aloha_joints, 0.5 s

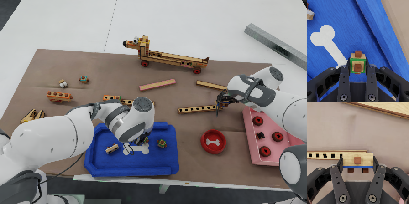R joints -4 6 2 -130 27 142 -26, 567 -365 67, 18 29 -94, 12 -96 -27, 64. L joints -79 2 29 -136 -1 137 -110, 340 50 32, -1 1 -100, 90 -44 -2, 32. Camera 0 -1 975, 51 1 -86, 6 -100 2
[-1.374, 0.036, 0.498, -2.379, -0.017, 2.395, -1.928, 0.36, -0.067, 0.101, 0.033, -2.271, 0.480, 2.486, -0.462, 0.73]

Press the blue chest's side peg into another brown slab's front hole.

[-1.382, 0.027, 0.494, -2.410, -0.016, 2.431, -1.949, 0.00, -0.065, 0.104, 0.045, -2.306, 0.512, 2.565, -0.506, 0.28]
